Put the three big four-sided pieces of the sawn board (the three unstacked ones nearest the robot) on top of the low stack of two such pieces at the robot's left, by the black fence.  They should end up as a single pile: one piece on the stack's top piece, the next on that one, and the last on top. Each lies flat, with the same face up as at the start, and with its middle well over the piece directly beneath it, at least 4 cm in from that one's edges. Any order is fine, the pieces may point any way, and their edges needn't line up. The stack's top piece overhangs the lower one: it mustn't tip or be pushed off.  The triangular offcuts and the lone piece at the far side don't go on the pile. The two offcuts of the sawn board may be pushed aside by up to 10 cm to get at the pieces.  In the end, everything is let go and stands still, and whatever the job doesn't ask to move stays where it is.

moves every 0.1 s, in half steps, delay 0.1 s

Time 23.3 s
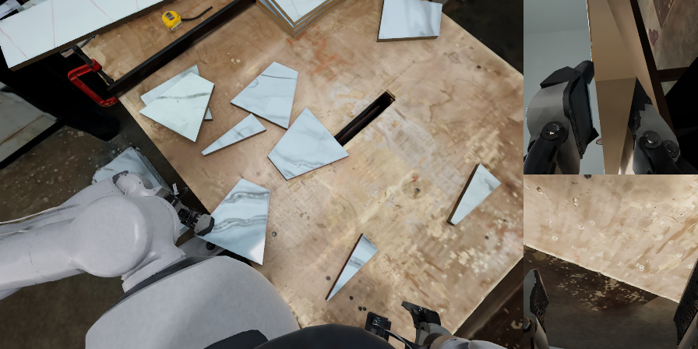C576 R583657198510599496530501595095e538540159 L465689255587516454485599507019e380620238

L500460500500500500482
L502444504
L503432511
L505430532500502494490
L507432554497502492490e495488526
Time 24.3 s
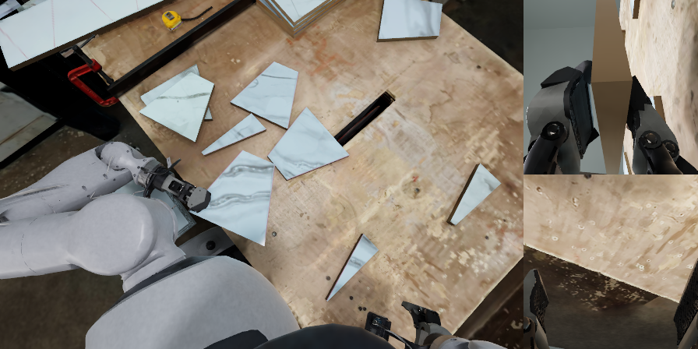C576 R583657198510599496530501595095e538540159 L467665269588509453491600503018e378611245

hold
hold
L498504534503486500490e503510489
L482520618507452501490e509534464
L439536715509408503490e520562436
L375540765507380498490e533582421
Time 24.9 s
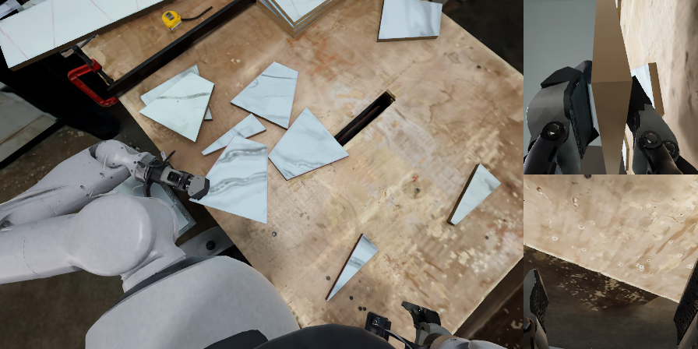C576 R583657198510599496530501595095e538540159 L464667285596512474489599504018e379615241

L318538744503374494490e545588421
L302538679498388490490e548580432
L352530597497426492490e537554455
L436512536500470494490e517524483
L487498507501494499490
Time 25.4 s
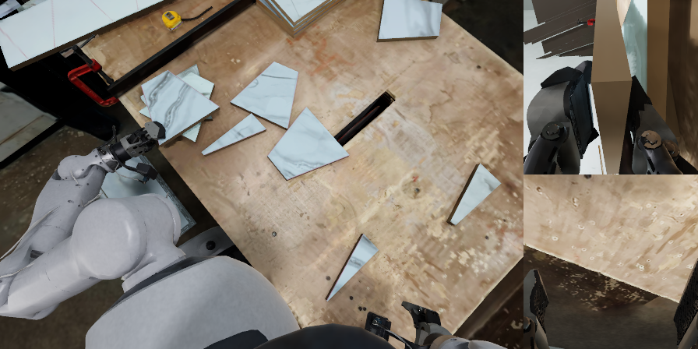C576 R583657198510599496530501595095e538540159 L427677329583509556493600494018e388631226

L500494503
hold
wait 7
L498506490
L498512479500500503490
L497518480
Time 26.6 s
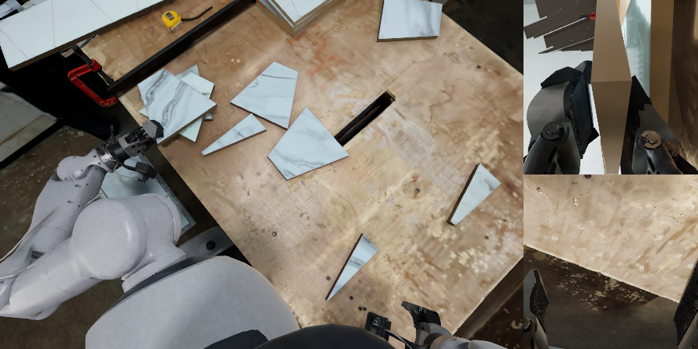C576 R583657198510599496530501595095e538540159 L426677329582508557493600495018e388632225

L498520490
L500514497497500500514
L503510497497500500510
L501510499492500512531
L500514497484500523523
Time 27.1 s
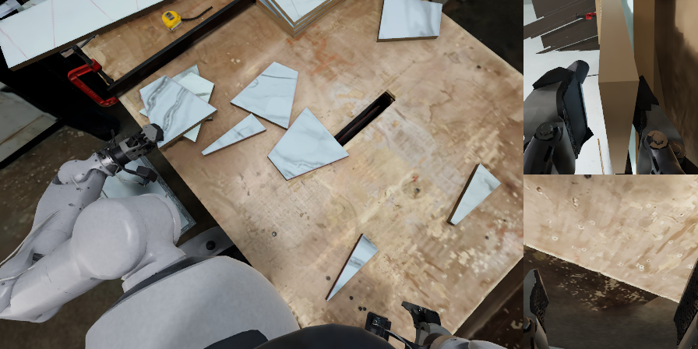C576 R583657198510599496530501595095e538540159 L426679327581511557491599494031e388631224

L500510494479502527534
L498510493479502527522
L490508488488502519514
L481506482496500507500e508502483
L467508474e516514477
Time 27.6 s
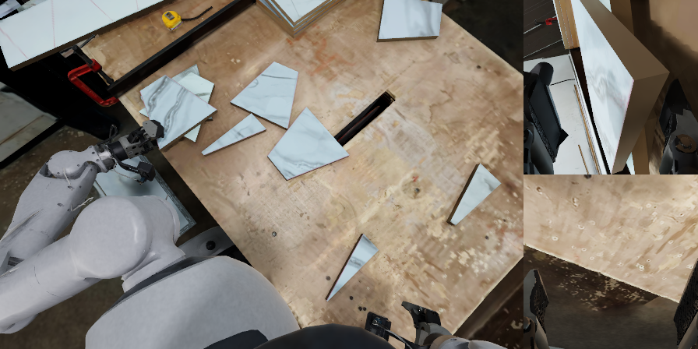C576 R583657198510599496530501595095e538540159 L425680326578532554474595482069e385622223

L457508473
L454500470500500497500
L458496471501502496500
L467500480e511514488
L467480480504504490500e510518493
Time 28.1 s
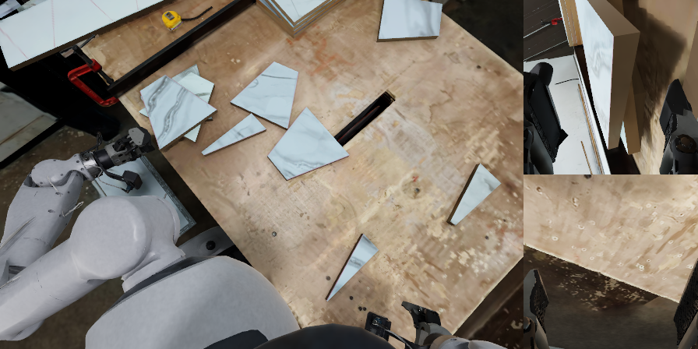C576 R583657198510599496530501595095e538540159 L417679320579529553475596484069e387623220

L464456474512508478500
L471474484508504486500
L487498496
L499506499
L497506497
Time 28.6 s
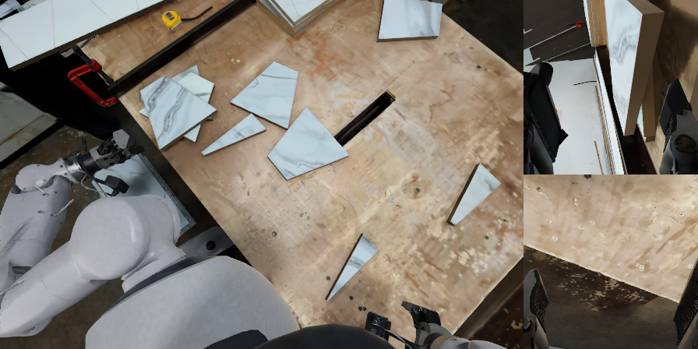C576 R583657198510599496530501595095e538540159 L412673317584518552484598490069e389626220

L500506497
L500506497
L500506497
L500506497
L500506497
L500506497
L499504499
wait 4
L502496504e499498501
L508484518501500496500e493496510
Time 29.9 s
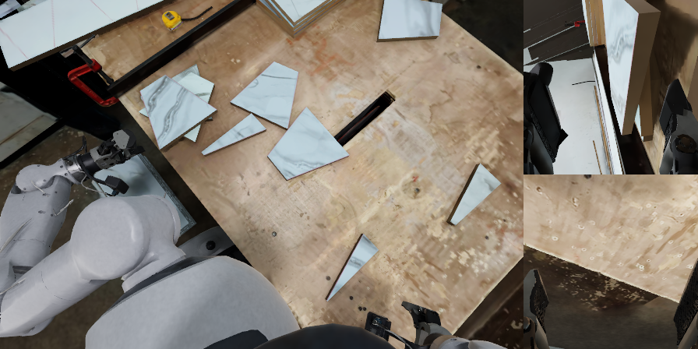C576 R583657198510599496530501595095e538540159 L412674317584519552484598490069e388626220

L518464539505500491500e485492524
L530446559508502486500e478488540
L541432573507506481500e473486554
L554422582505508477500e471484569
L564414589505508472500e469478579
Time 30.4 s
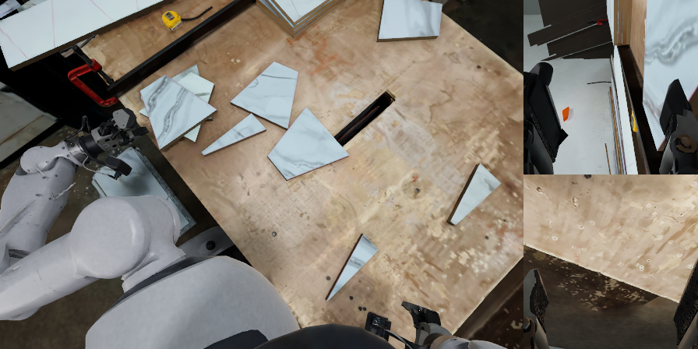C576 R583657198510599496530501595095e538540159 L418661330586506551497600494069e384624229

L576410591502508469500e473474590
L589410593496510466500e478472598
L603412589491512466500e486472605
L612420585484512465500e494470610
L621430579478514465500e503468616
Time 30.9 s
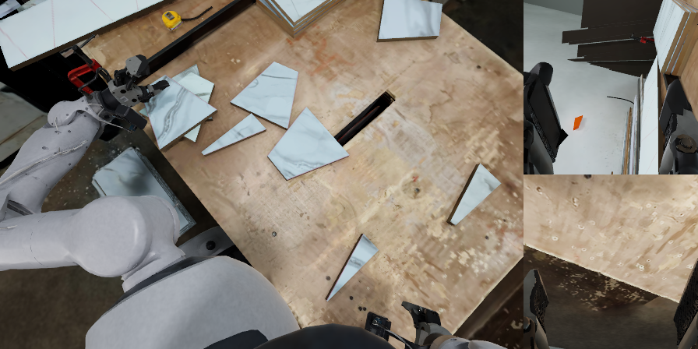C576 R583657198510599496530501595095e538540159 L438638354586481546526596491069e379618253

L629448573471514467500e514468618
L637464565465514470500e524470617
L644482552461516474500e534472612
L647498540460516478500e544474608
L645514528456516483500e551476601
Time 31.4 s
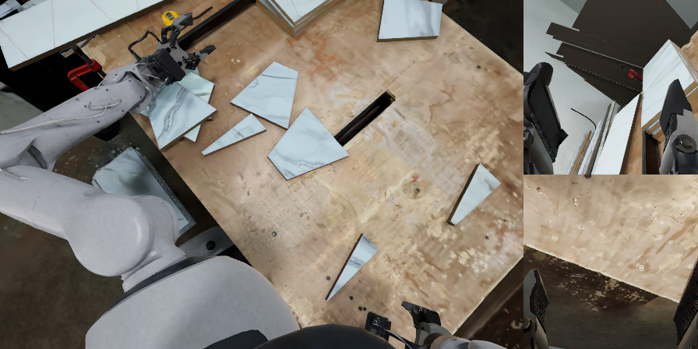C576 R583657198510599496530501595095e538540159 L471627372584469545550578462069e384611281

L643528515453516488500e555480591
L637538501455514493500e557482579
L626544490457512495500e557486571
L611550482462512500500e554490559
L596550478466512501500e551492548
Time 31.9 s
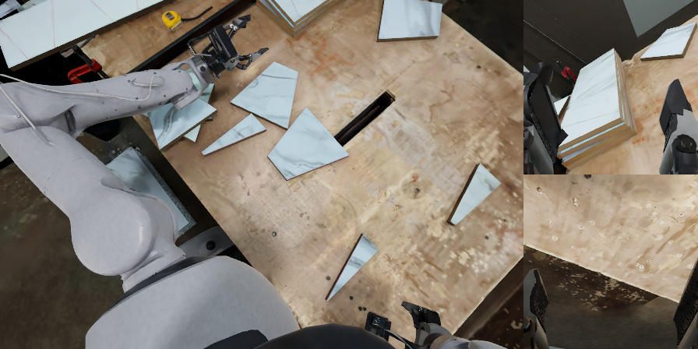C576 R583657198510599496530501595095e538540159 L503634375586479547550551431069e397606301

L577542477473510502500e542494537
L556534479480506503500e530496526
L531522485487504502500e517498514
L513510493e507500507
L503504497
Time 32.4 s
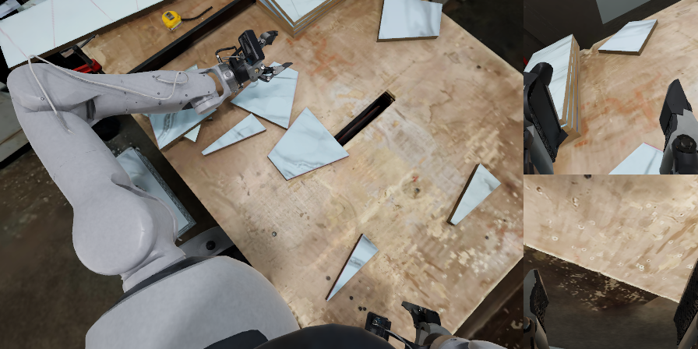C576 R583657198510599496530501595095e538540159 L518642371589488545545538420069e405605309

hold
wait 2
L503502503e503500503
L509508511496496502500e510500507
L518516525490490504500e520498514
L526526533485486507500e530496520
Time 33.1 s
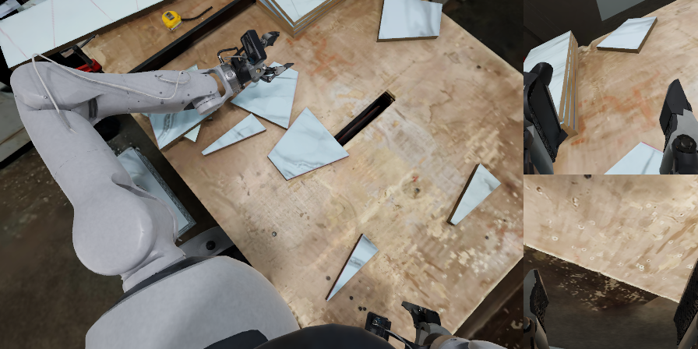C576 R583657198510599496530501595095e538540159 L519644373588490547547536419069e407605310

L535534539480486509500e539496526
L541544541475484512500e547494529
L543550541471480513500e556490531
L548552537468478516500e566484532
L550556528465480519500e571480529
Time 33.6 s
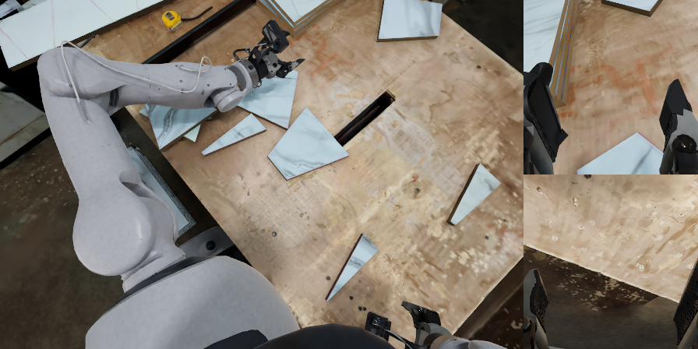C576 R583657198510599496530501595095e538540159 L528655383579511560557523421069e418603316

L550558520464480521500e577478526
L547560509464478524500e581474522
L542558493462478525500e585470518
L539552479462480525500e584466511
L533544468461480526500e584464505
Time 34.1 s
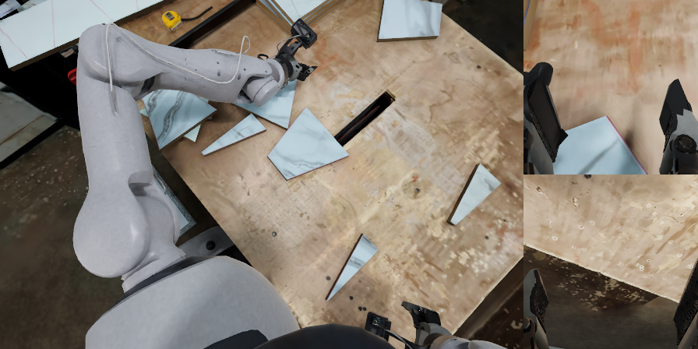C576 R583657198510599496530501595095e538540159 L538671385560548564569509429069e438597322

L531536455462480525500e582462498
L528524444464482524500e579460492
L524518437465484522500e573460487
L520506436468484519500e568462484
L517500433471484519500e560466483
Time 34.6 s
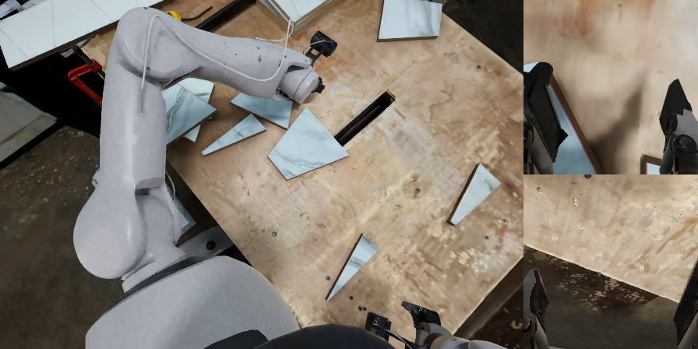C576 R583657198510599496530501595095e538540159 L544680371535579550580502440069e457588321

L517496436474488516500e553470482
L515494440478490512500e545472482
L509492453483490512500e535478484
L506492464489494509500e527484487
L507494479493496504500e515490493
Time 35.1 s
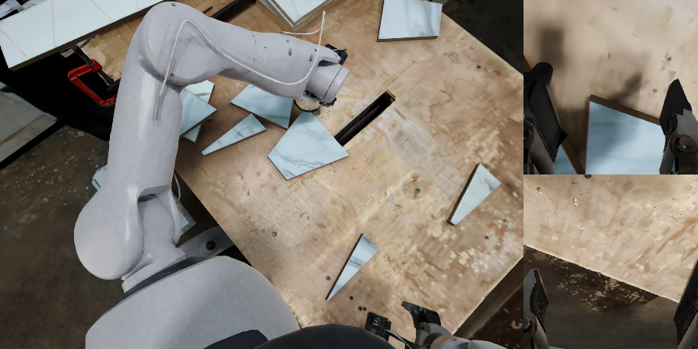C576 R583657198510599496530501595095e538540159 L547679356520592535586501448069e468581317

L501498493e506496497
hold
hold
hold
hold
L503520494500506500517
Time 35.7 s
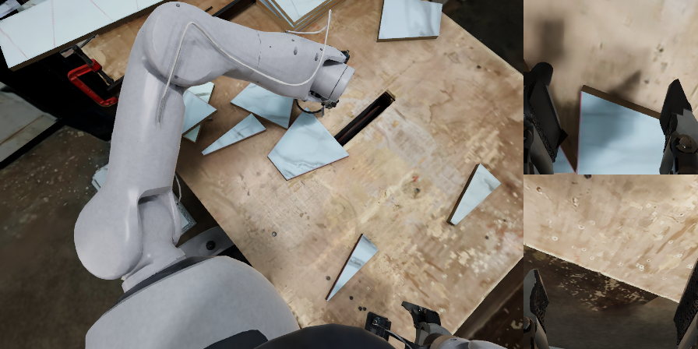C576 R583657198510599496530501595095e538540159 L547679354518593533586501449069e470580316

L507542490500512500517
L505552489500514500523
L503548491500512500514
L500536497500506500508
L497528500
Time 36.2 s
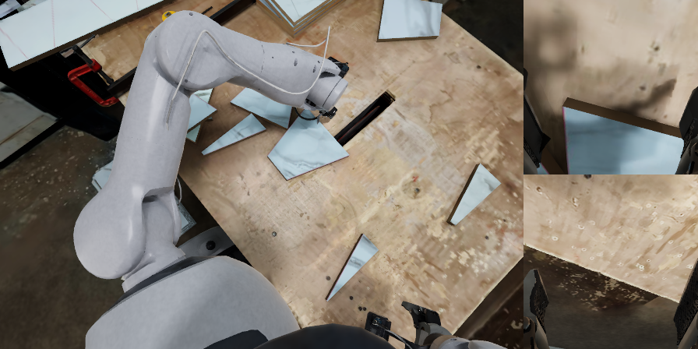C576 R583657198510599496530501595095e538540159 L549688352522593531582500442097e472584317

L497522497
L497520492
L494512480
L489508473
L488502472
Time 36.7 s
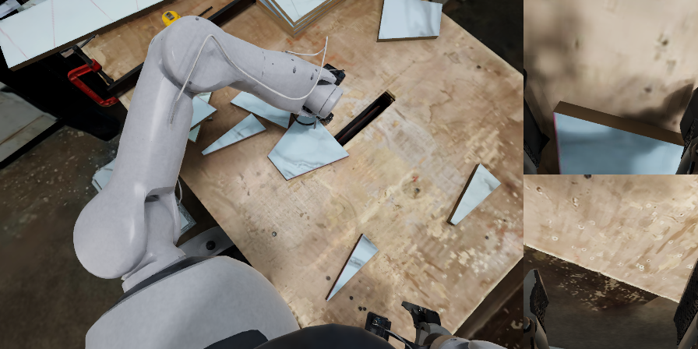C576 R583657198510599496530501595095e538540159 L547693350522592531581501442097e472586317

L489498473
L495498468500506500500
L500498462500512500500
L502500449500518500500
L499502441497520500500
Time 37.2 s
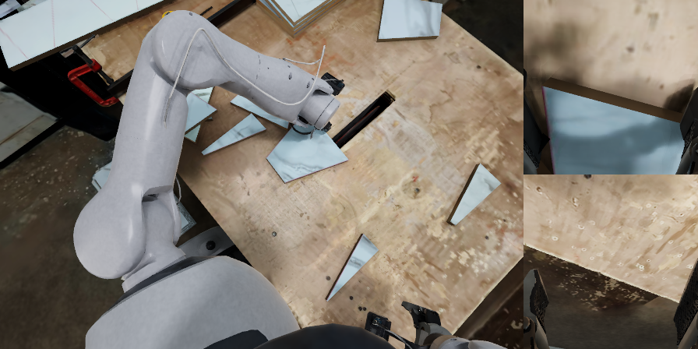C576 R583657198510599496530501595095e538540159 L546692342523592531578501438097e470585318

L495504432497524500500
L493504432499524501500
L488504431499524501500
L486504431499524501500
L483504431499524501500
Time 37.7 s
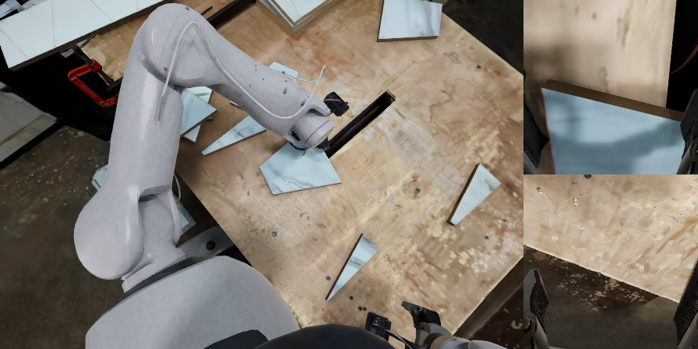C576 R583657198510599496530501595095e538540159 L546692327529592525564501423098e468582317

L483502434499524501500
L479502435499526501500
L477500437500526500500
L473502438499524499500
L472502437497524500500
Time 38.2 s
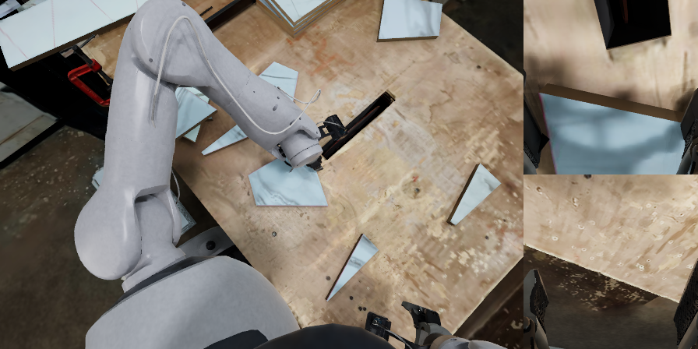C576 R583657198510599496530501595095e538540159 L542692311533592518546501411098e466578317

L472502448499520501500e496486496
L475502454499518501500
L481500465500514500500
L481502471500512500500
L491498483500506500500
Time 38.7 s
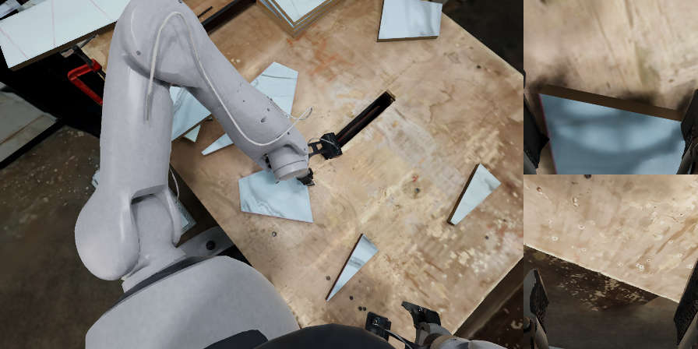C576 R583657198510599496530501595095e538540159 L536692301536592513532501405098e465576316

L500494494499504501500
L511476503
L520458508
L527450504501508499500
L528452496501514499500
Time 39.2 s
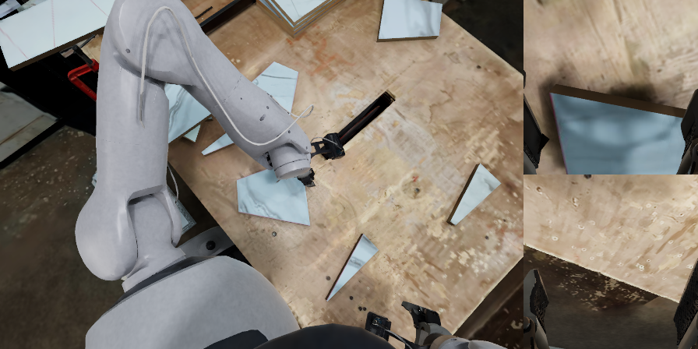C576 R583657198510599496530501595095e538540159 L537687300535593511528500404098e464573315

L527468487501526499500
L524482478500536497500
L518494478501536499500
L514496483503528500500
L512496484500524500500
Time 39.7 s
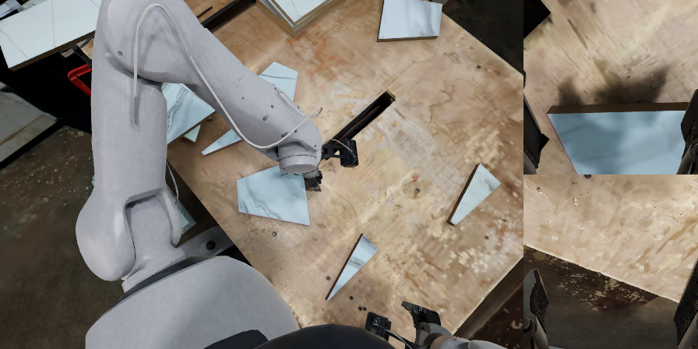C576 R583657198510599496530501595095e538540159 L543682295538593502503500400098e465568312

L508498491500514500500
L507498496501510499500
L505498491500512500500
L507498490500512500500
L508498494500512500500
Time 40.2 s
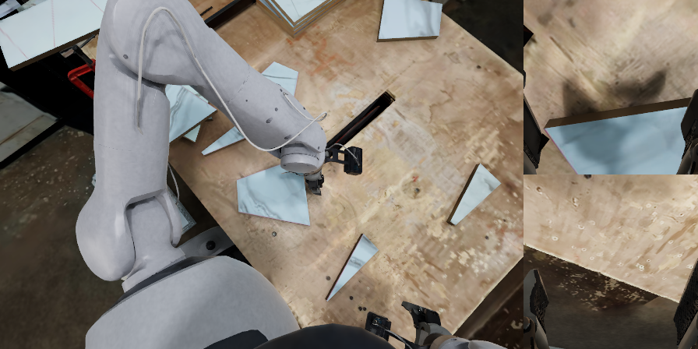C576 R583657198510599496530501595095e538540159 L545681292538593496490500400098e467567311

L507500490500512500500
L507500493501512499500
L504500493500510500500
L503498497
hold
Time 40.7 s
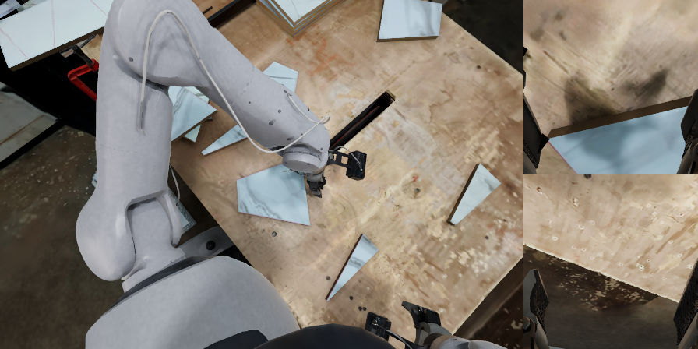C576 R583657198510599496530501595095e538540159 L546681291537593493482500402098e468567310

hold
hold
L494520500500494500500
L487540502500486500500
L483546498499488501500
L487538496499492501500
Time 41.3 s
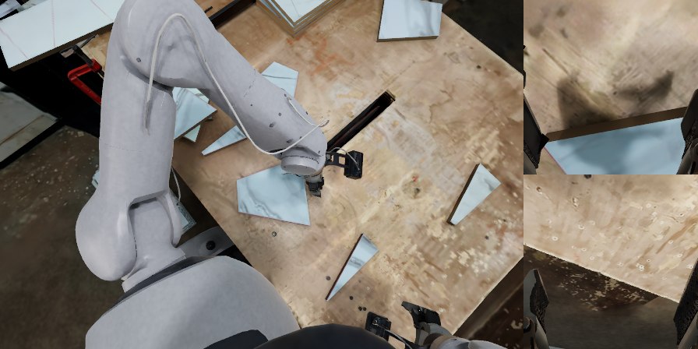C576 R583657198510599496530501595095e538540159 L545685291538592496487501401098e469569311

L493530499
L494526497
L490520499
L484516502
L475512501500500503500
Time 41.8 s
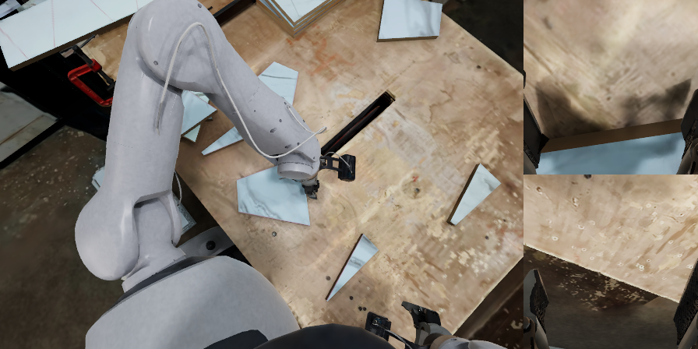C576 R583657198510599496530501595095e538540159 L544691291538592496489501401098e471573312

L466506501502498504500
L459500502502494507500
L449502501500492508500
L441502501500490511500
L434502500499490513500
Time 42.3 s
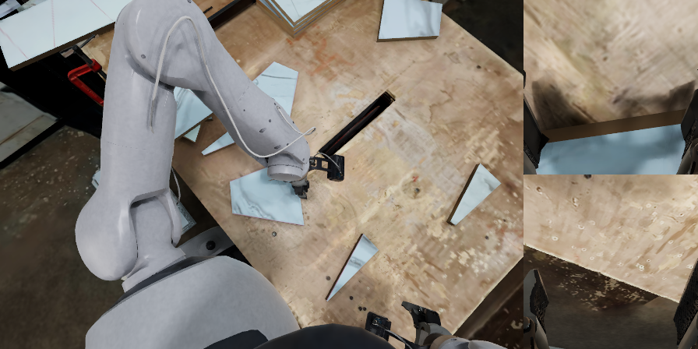C576 R583657198510599496530501595095e538540159 L535692291533594499493501400098e468571313

L433502497499490513500
L433502497500490514500
L433502495500490514500
L435502496499490513500
L433502495498490514500
